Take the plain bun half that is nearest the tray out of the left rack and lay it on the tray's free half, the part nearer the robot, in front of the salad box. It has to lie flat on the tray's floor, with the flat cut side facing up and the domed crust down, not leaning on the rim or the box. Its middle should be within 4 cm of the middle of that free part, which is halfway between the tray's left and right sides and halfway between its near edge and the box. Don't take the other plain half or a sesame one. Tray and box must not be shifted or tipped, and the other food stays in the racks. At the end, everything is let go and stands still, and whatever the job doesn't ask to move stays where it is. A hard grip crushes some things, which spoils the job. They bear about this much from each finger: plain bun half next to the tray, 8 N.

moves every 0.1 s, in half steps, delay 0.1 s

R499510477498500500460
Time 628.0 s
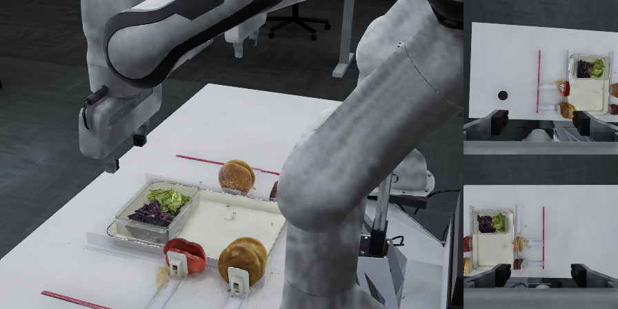C527 R511613606500600498534502594078e620527569 L461612464500600501533499594079e570526426

R497520454496500499460
R496532428494500499468
R496542409492500498489
R497548403492500498505
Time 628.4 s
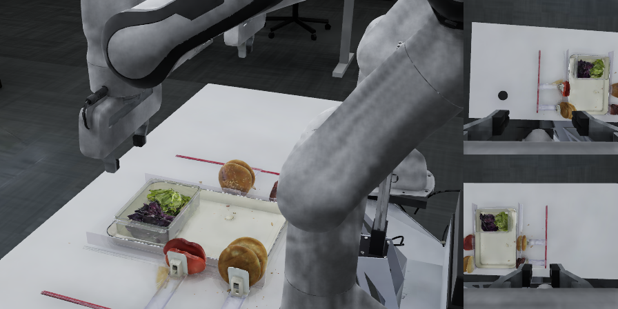C527 R511615599500600497533503594027e621527569 L461612464500600501533499594077e570526426

R497550403490500500500
R497550405490502500500
R496550409490502498500
R494552409490502498500
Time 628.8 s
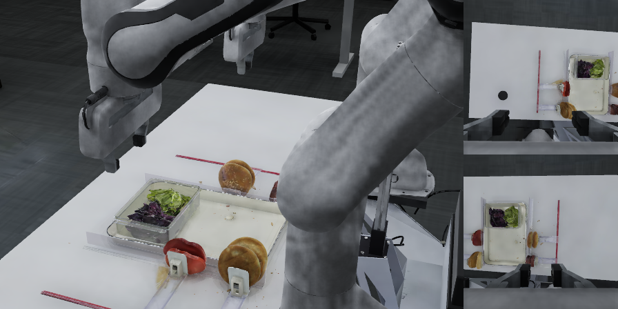C527 R510621585500600493532507595027e621527571 L461612464500600501533499594077e570526426

R493554407489502496500
R492556409489502496500
R493558407489502496500
R495558407489502496500
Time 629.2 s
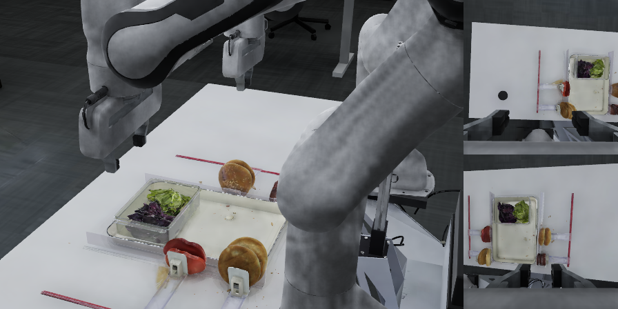C527 R510626573501599488531511595027e618526573 L461612464500600501533499594077e570526426

R494558409489502496500
R496558409489502494500
R496560409487502493500
R496560409487502493500
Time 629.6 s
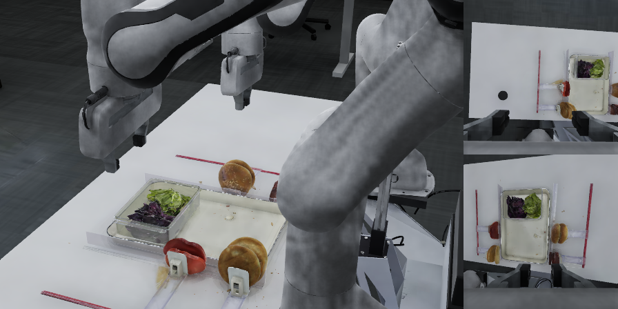C527 R509633558502598482530517594027e610523575 L461612464500600501533499594078e570526426

R494560409487502493500
R495560407487502493500
R493558407487500493500
R491558406485500495500
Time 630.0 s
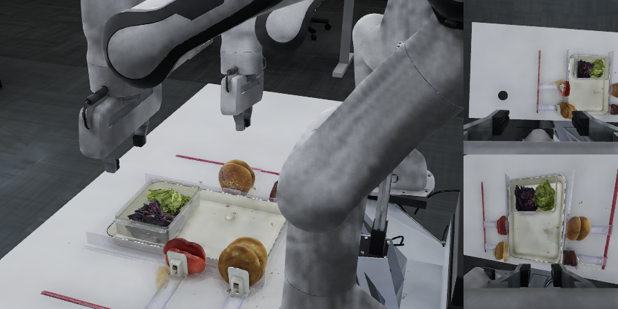C527 R509640546504597476530522593027e601521576 L461612464500600501533499594078e570526426

R489560406485498495500
R488562410483496494500
R490566410483496492500
R489568412481496494500
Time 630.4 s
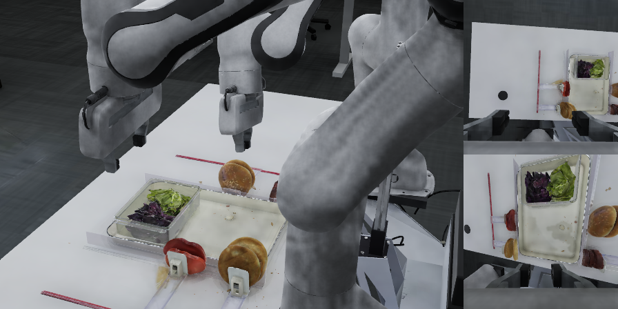C527 R509647533505595468530529591027e589520574 L461612464500600501533499594078e570526426

R489568412483496494500
R491572412481494494500
R491574412479494494500
R493574417479494494500
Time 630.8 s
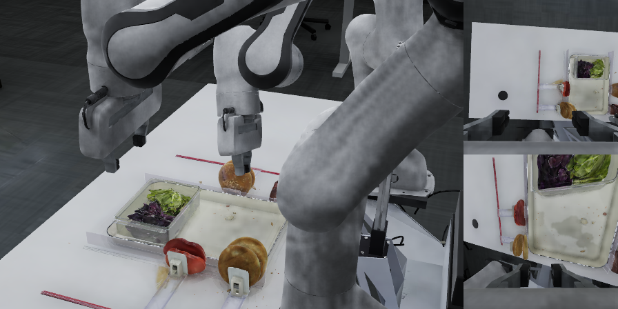C527 R509654520509590458529538588027e575522569 L461612464500600501533499594078e570526426

R490560441485496495500
R490556449484498497500
R493550456484498497500
R496546458484498499500
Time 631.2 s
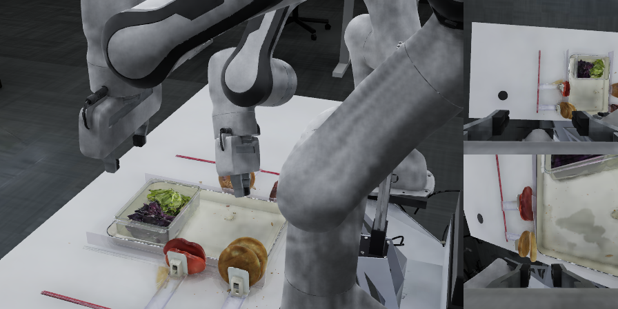C527 R509661512512586450528545585027e564525565 L461612464500600501533499594078e570526426

R497542463486496497500
R498534471490498498500
R497530475490498498500
R499526477488498498500
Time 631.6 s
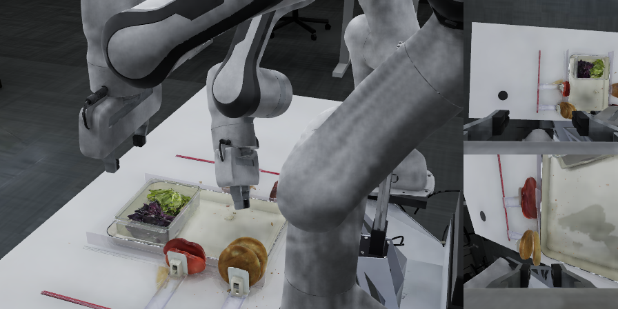C527 R509665509513584447528548583027e559527563 L461612464500600501533499594078e570526426

R501526478488498498500
R500526480486498497500
R500524482488498498500
R499524484490498498500
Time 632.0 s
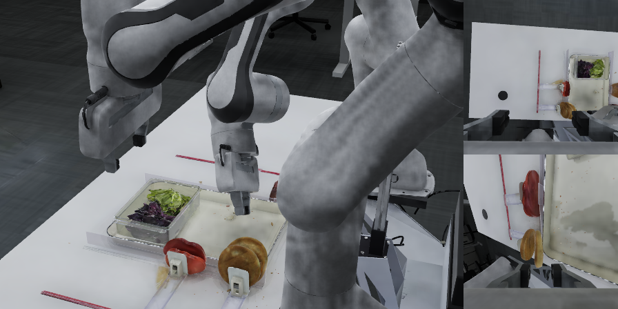C527 R509667507514582444527552581027e556529562 L461612464500600501533499594078e570526426

R499524485490500498500
R499520485490500498500
R498516489493500496500
R498512491495500497500
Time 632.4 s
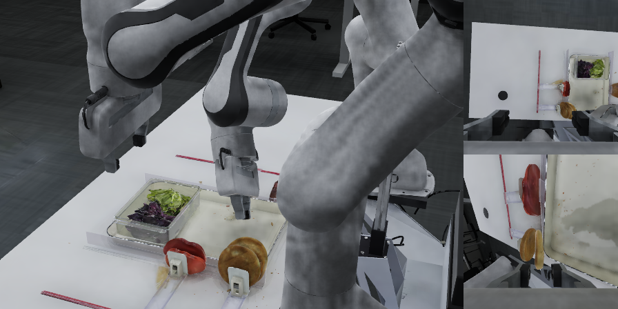C527 R509669506515580442527553580027e554530561 L461612464500600501533499594078e570526426

R497510493
R497510493
R499510494
R499510494
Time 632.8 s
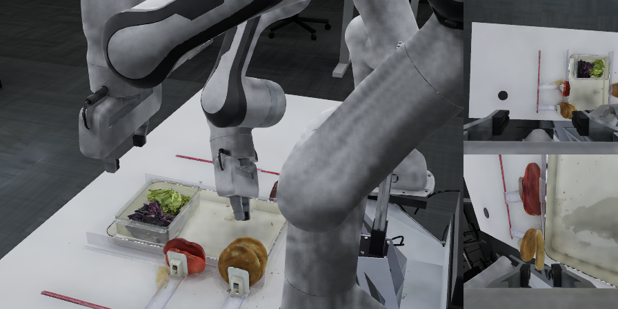C527 R509669505515579441527554580027e553530561 L461612464500600501533499594078e570526426

R499510496
R498506498
hold
hold
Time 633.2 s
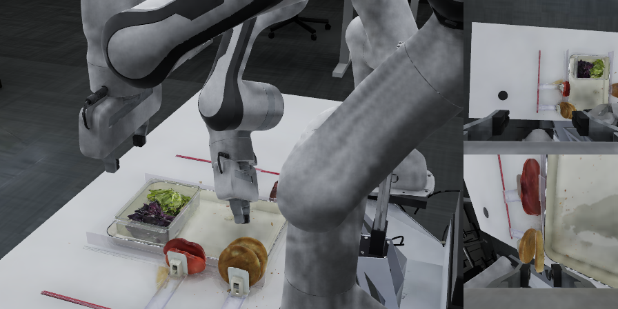C527 R509671505516578440527555579027e551531561 L461612464500600501533499594078e570526426

hold
R502496500
hold
hold
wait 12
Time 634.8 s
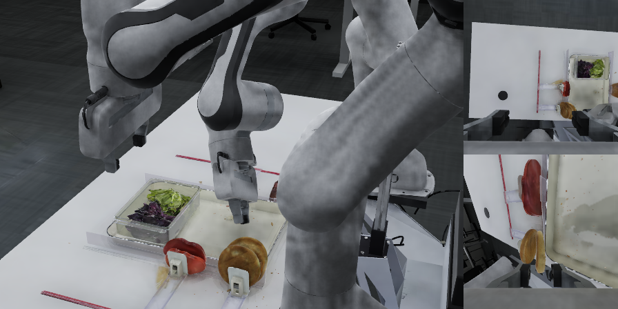C527 R509670504516578440527555579027e551531561 L461612464500600501533499594078e570526426

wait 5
R491508494504500499500
R482514488507500497500
R486528479507500497500
R487540473507500497500
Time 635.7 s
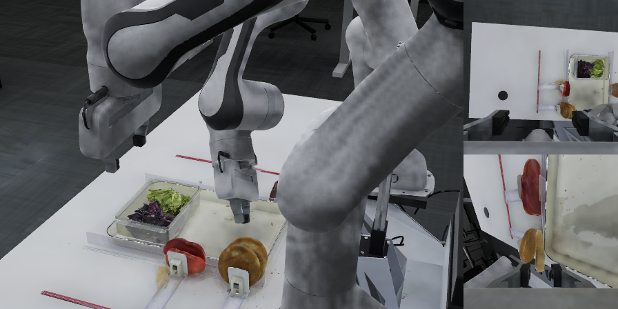C527 R509670504515579440527555579027e551532561 L461612464500600501533499594078e570526426

R492546472507500497500
R492550470507500497500
R492550472
R491546474
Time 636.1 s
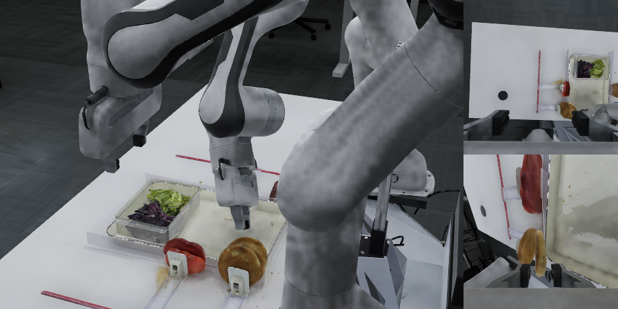C527 R510674502516580442526553580027e549533559 L461612464500600501533499594078e570526426

R491540476
R490538478
R488536479
R488534481
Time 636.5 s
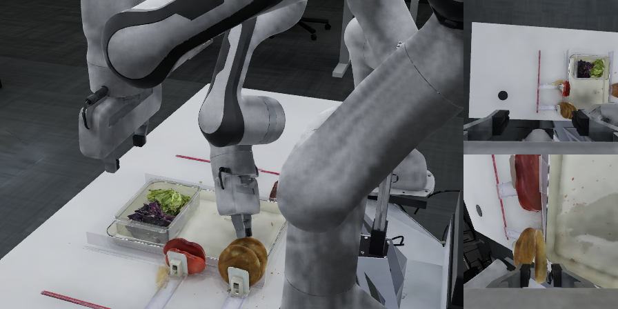C527 R510676500517580442527553580027e546535557 L461612464500600501533499594078e570526426

R489532483
R489532483
R489528485
R488526487
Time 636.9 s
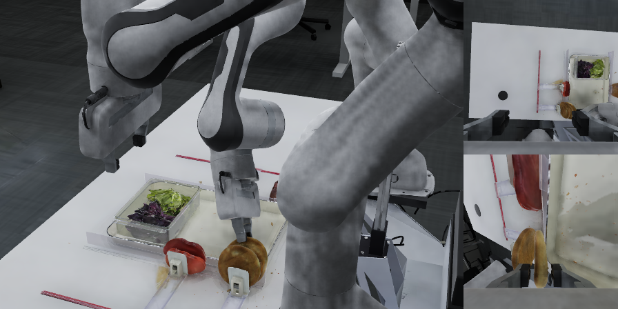C527 R510678499517580442527553580027e545536557 L461612464500600501533499594078e570526426

R488524489
R488524489
R488522489
R488522489
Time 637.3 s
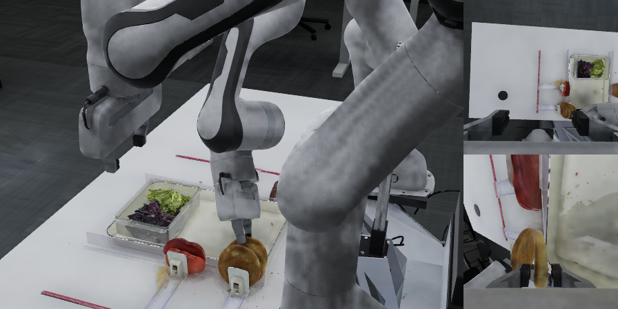C527 R510678498517580442527553581027e544537556 L461612464500600501533499594078e570526426

R490520490
R493516493
R496510497
hold
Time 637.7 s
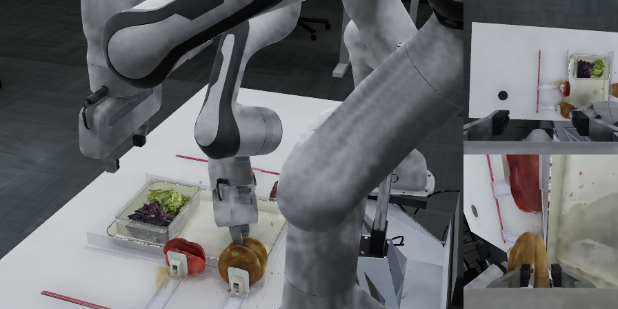C527 R509681497517580443527552581027e542539555 L461612464500600501533499594078e570526426

hold
R500492502
R500492502
R502492502
R502492502
R502492502
R502492502
R502494502
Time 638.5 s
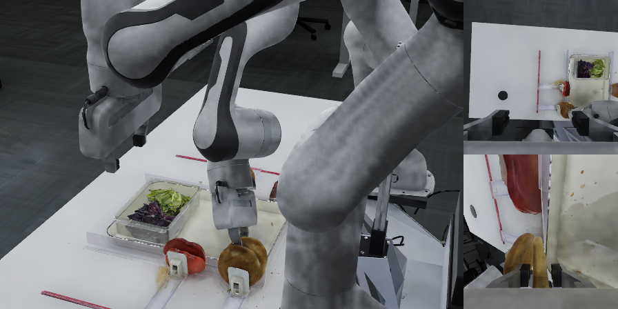C527 R508682497516580443527552581027e541540555 L461612464500600501533499594078e570526426

R504494503
R504496503
R505498503
R505500503
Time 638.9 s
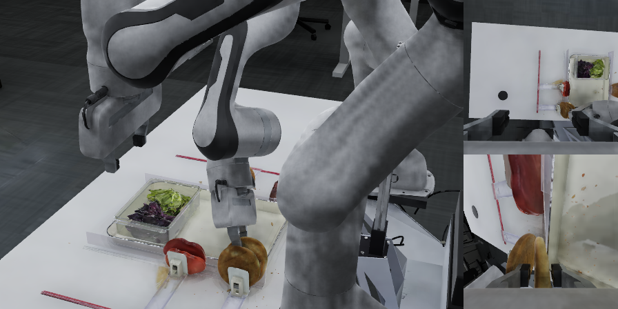C527 R508681497516580443527552581027e542539555 L461612464500600501533499594078e570526426

R505500503
hold
hold
hold
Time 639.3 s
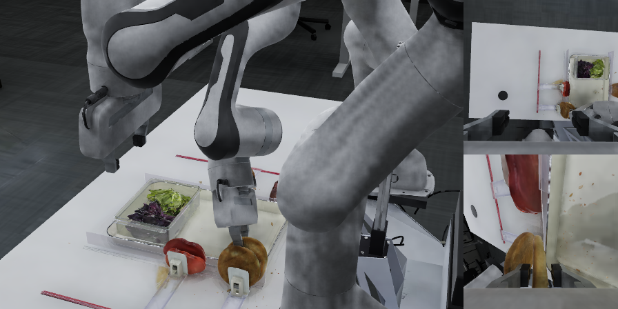C527 R509681497516581443527552581027e542539555 L461612464500600501533499594078e570526426

hold
R498500498498500500485
R499498496498500500485
R498498498498500500495
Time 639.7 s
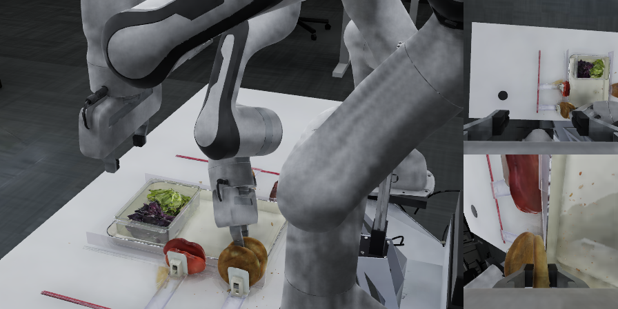C527 R509681497516580443527552581013e542539555 L461612464500600501533499594078e570526426

hold
R500494500
R501490504
R504478511
R507468518
R509454526
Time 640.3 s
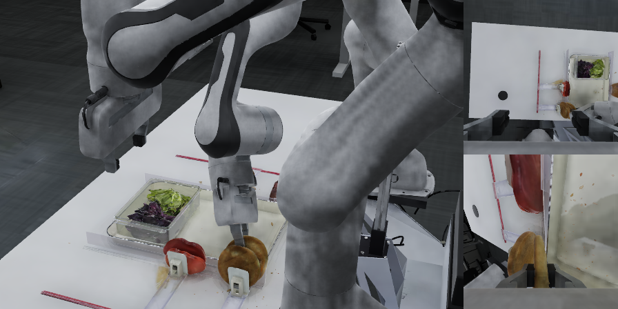C527 R509679497516580443527552581013e543538556 L461612464500600501533499594078e570526426

R509444535
R512438539
R514436542
R512452533
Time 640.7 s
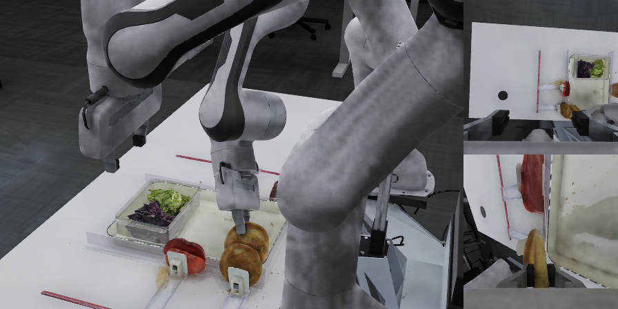C527 R510673501515580441527554580013e549533559 L461612464500600501533499594078e570526426

R510472522
R507488514
R505498507503498495500
R503504505503498495500
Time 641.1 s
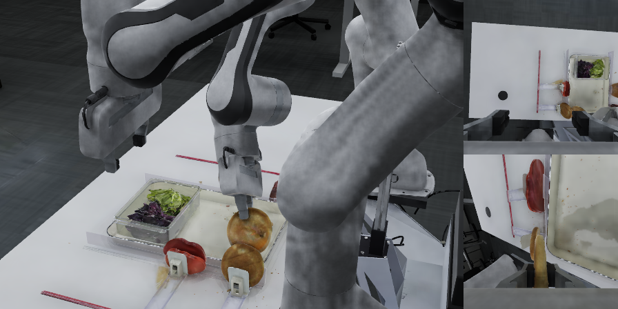C527 R511667504514580441527554580013e555529561 L461612464500600501533499594078e570526426

R501504504503498495500
R499502504
R497502504
R497502504
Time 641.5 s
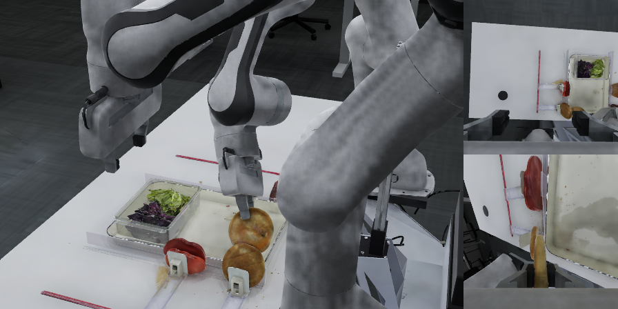C527 R512667504516580442528552581013e556529562 L461612464500600501533499594078e570526426

R498502502
hold
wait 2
R498498502505494503500
R497496505511488504500
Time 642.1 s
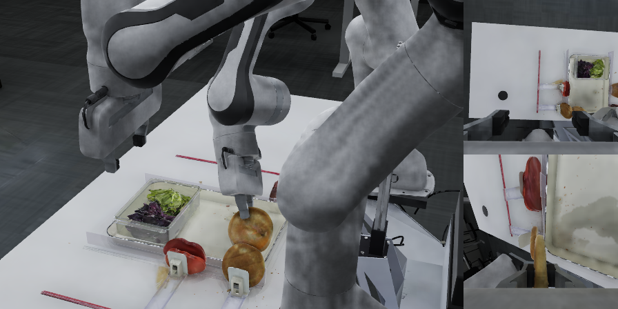C527 R511668505517580443527552581013e555529562 L461612464500600501533499594078e570526426

R495492515519478508500
R492486521526470512500
R487480524531466517500
R487476526533464519500
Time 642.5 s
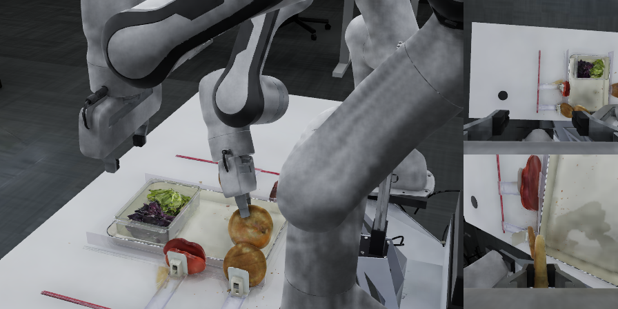C527 R511668508523586454515544589013e556529562 L461612464500600501533499594078e570526426

R488478528530462521500
R492480531530462523500
R493486535528462522500
R492490537528462522500
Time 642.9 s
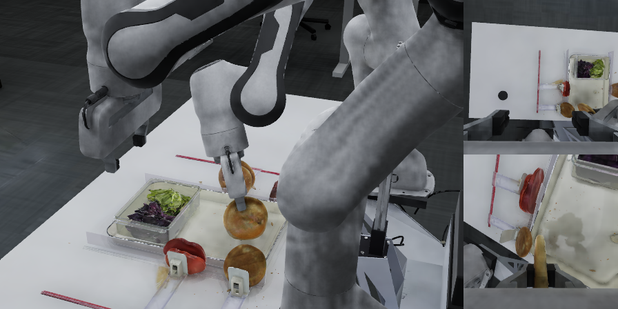C527 R508666514523594477490526596013e559527562 L461612464500600501533499594078e570526426

R492494537526460524500
R491496535525460526500
R492498531523460525500
R492500529521460527500
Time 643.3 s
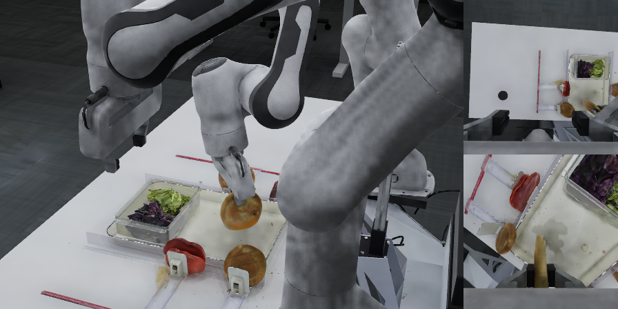C527 R506666520518598495470511595013e560527563 L461612464500600501533499594078e570526426

R493502525517458526500
R491504523515458528500
R494506519515456528500
R495508515513456527500
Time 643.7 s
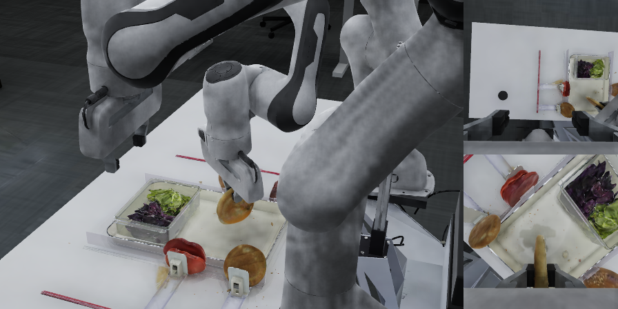C527 R504668527503599512446491584013e560527563 L461612464500600501533499594078e570526426

R496512509511456527500
R497516505509456526500
R496520501509456524500
R496526497510456522500
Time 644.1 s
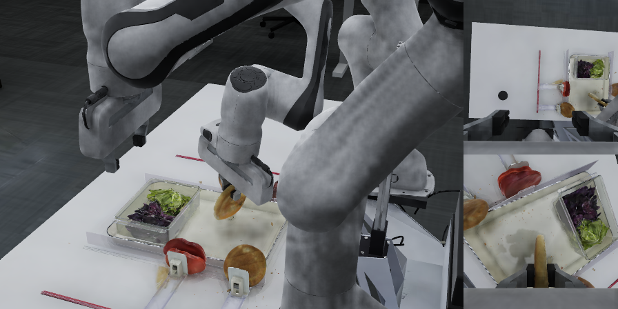C527 R502669531484597520431475567013e560527562 L461612464500600501533499594078e570526426

R497532493508456522500
R496538489508456522500
R493540484506458520500
R490540478507462516500
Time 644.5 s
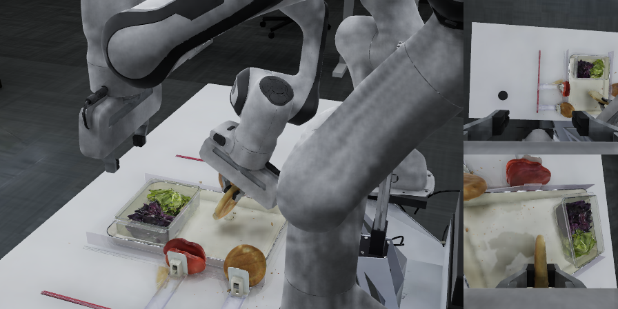C527 R502672534466592521422460548013e558528559 L461612464500600501533499594078e570526426

R491532474504472509500
R493530474503478507500
R493528476503480507500
R494524480501484506500
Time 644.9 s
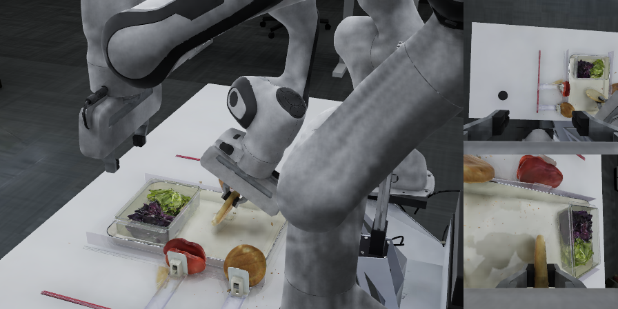C527 R502676533458589519419454536013e556531556 L461612464500600501533499594078e570526426

R496524481501486506500
R496524481501486504500
R498524481501490504500
R500522480502492502500
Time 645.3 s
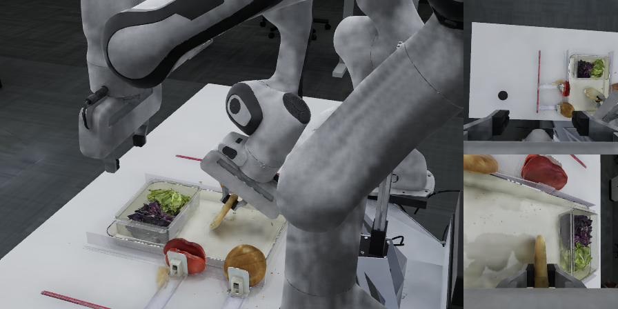C527 R501678534454587517418450530013e554532554 L461612464500600501533499594078e570526426

R501520478500494500500
R503516476
R503512476
R502512478
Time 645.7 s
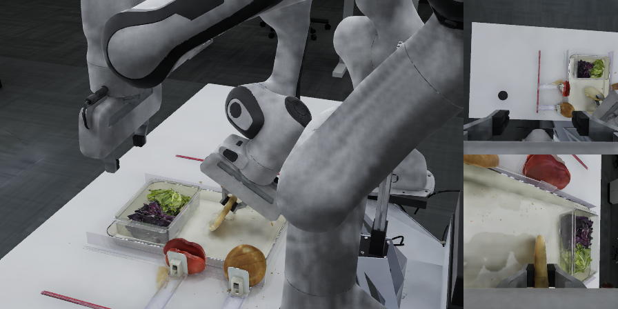C527 R501679534453586517418450529013e554533553 L461612464500600501533499594078e570526426

R502512478
R502512480
R503510486
R502506492
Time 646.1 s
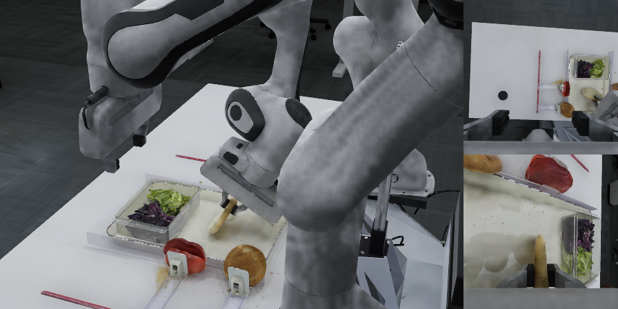C527 R501680531453586517418450528013e553534551 L461612464500600501533499594078e570526426

hold
hold
hold
R502496502
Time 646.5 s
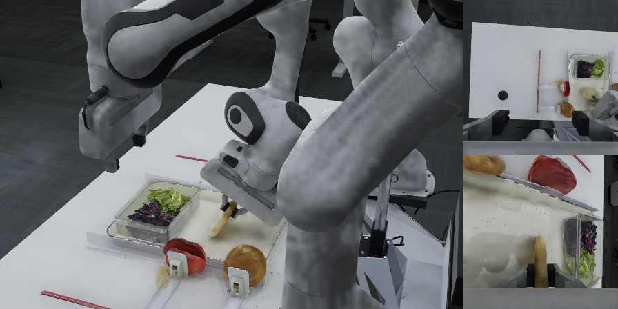C527 R501681530453587516418450528013e553534550 L461612464500600501533499594078e570526426

R502496502
R499496504
R499496504
R499496504
R499496504
R499496504
R499496504
R500496502
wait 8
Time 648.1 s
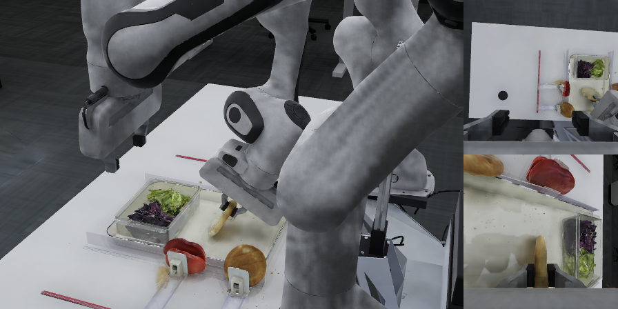C527 R501680530453587516418450528013e553534551 L461612464500600501533499594078e570526426

hold
R504502501502500500540
R506504501502500500540
R506506501502500500540
R506510499502500500529
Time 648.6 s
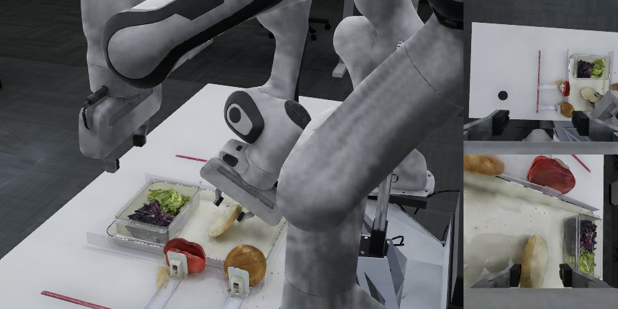C527 R501680531453587516418451528061e553534551 L461612464500600501533499594078e570526426

R509512496500500500516
R511516494500500502505
R514518491
R519522488
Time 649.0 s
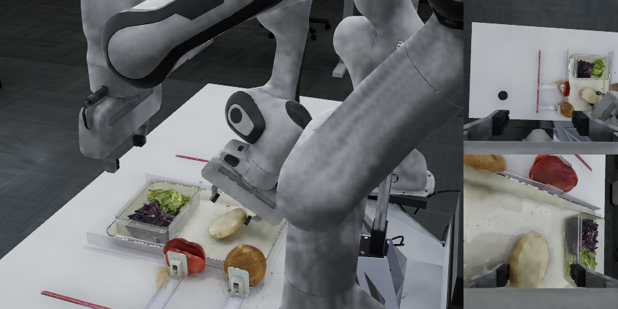C527 R502681531454587516417451528076e553534551 L461612464500600501533499594078e570526426

R521522486
R523524486
R523522486
R521520486
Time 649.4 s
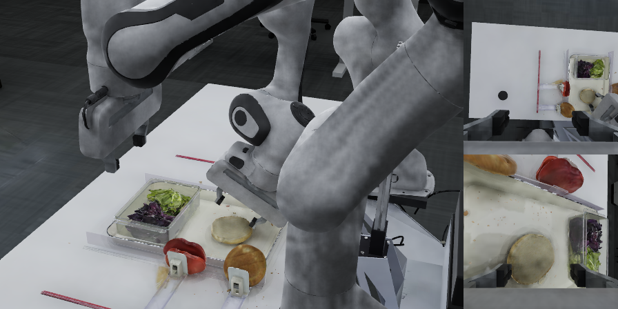C527 R506682530454588515417452528076e553534550 L461612464500600501533499594078e570526426

R521510486
R521502486
R519476488
R517452489
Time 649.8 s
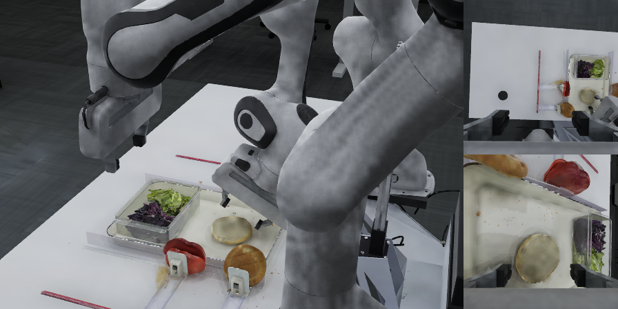C527 R508682529455588515417452527076e555533551 L461612464500600501533499594078e570526426

R510420492
R505394497
R499386504
R496386509
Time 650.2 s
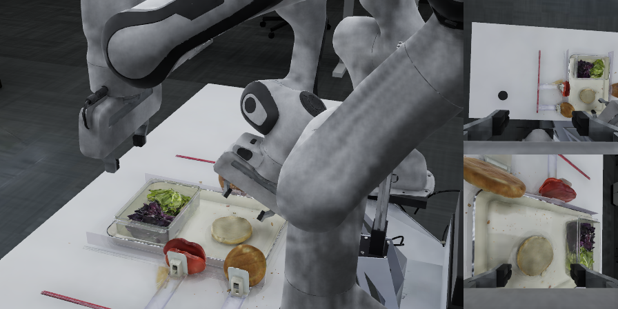C527 R508671526454588515417452528076e562528558 L461612464500600501533499594078e570526426

R495408515
R496432518
R499462516
R501486515
